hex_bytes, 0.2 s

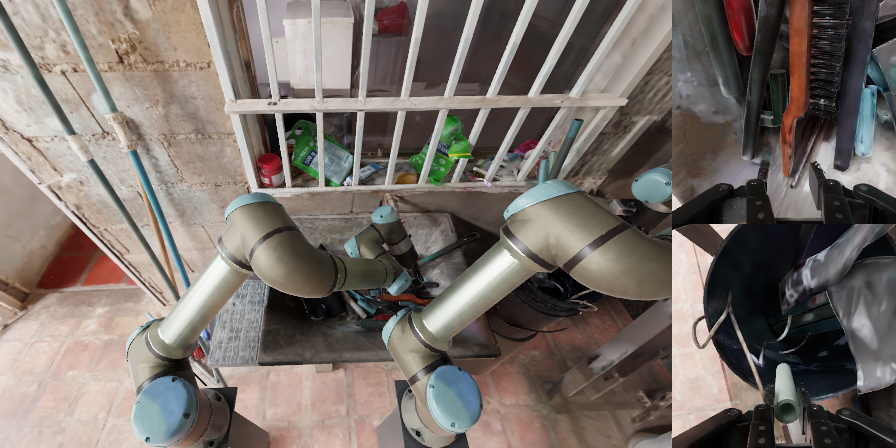R 848 729 524, 0 99 -12, 19 12 97, 22. L 310 935 517, 51 80 -31, 11 30 95, 37. Camera 1223, 1 77 64, 100 -1 0

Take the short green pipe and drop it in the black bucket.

80E8449F1800800800FE982480190C800800800933
